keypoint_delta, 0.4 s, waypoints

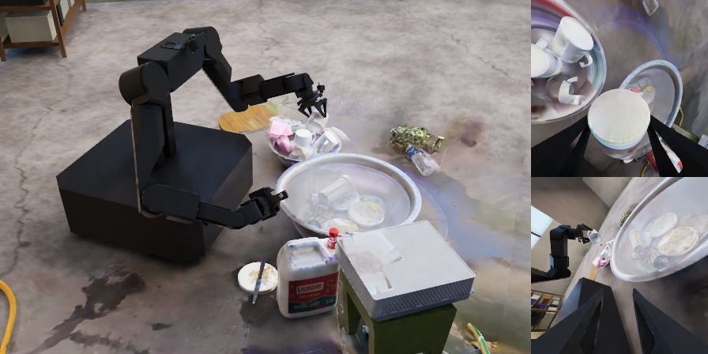R 31 1062 1430, 47 26 84, 45 75 -48, 42. L 225 1025 1963, 45 87 -19, 65 -46 -61, 75. Camera 1331, 0 56 83, 100 0 0

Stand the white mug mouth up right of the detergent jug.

R483460549561440462538451488 L482476434480486479545466427
